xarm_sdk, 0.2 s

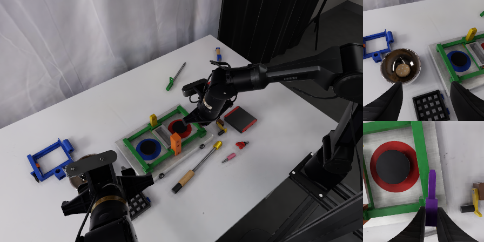R 323 -105 93, 23 -2 -97, -17 -99 -2, 12. L 261 224 228, 74 -19 -64, -27 -96 -2, 54. Camera 0 227 697, 49 -37 -79, -60 -80 0
right.set_servo_cartesian([323.0, -105.2, 93.1, -179.0, -13.3, -9.9])
right.set_gripper_position(106)
left.set_servo_cartesian([260.6, 223.8, 228.3, -177.9, -50.3, -17.3])
left.set_gripper_position(464)

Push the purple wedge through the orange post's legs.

right.set_servo_cartesian([288.8, -80.6, 91.1, -180.3, -16.4, -4.3])
right.set_gripper_position(0)
left.set_servo_cartesian([260.5, 223.9, 228.1, -177.8, -50.2, -17.3])
left.set_gripper_position(455)
